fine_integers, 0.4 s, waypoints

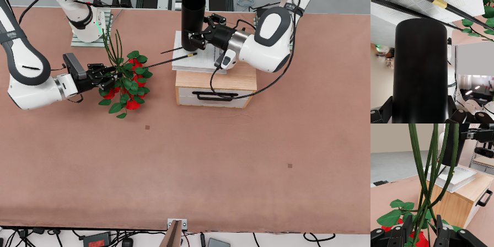R 403 -253 270, -54 77 -34, 79 60 13, 41. L 277 43 394, -59 -78 -20, 80 -60 -1, 79. Camera 880 23 1045, -32 0 -95, -1 100 1
40255,-25301,27029,-8002,-18232,-7275,4088,27654,4323,39365,18522,9385,-15200,7921

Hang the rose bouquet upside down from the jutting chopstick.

40244,-25286,27029,-7999,-18233,-7272,303,27790,4041,37655,18522,9548,-15063,3905
